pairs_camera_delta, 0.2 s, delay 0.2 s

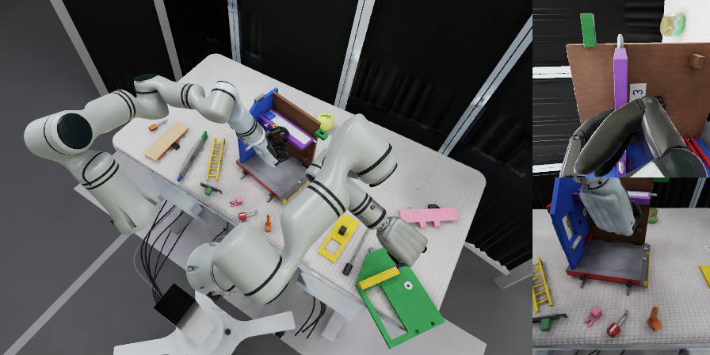R 343 166 871, 37 8 93, 80 49 -36, 39, tips -18 93 115, -33 126 135, -29 87 77, -41 86 60, -60 81 54. L 66 -126 1024, 60 -61 51, -7 60 80, 11, tips 14 97 105, 40 108 134, 36 84 80, 48 85 63, 64 81 53. Camera 976, 0 -55 -83

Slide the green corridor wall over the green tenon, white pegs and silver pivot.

R: position x=-7 y=+46 z=+22 rotation rx=+1.6 ry=+10.4 rz=+15.0 grip=-1 middle middle_x=+0 middle_y=+0 middle_z=+0 | L: position x=+0 y=+0 z=+0 grip=-11 thumb thumb_x=+0 thumb_y=+0 thumb_z=+0 index index_x=+0 index_y=+0 index_z=+0
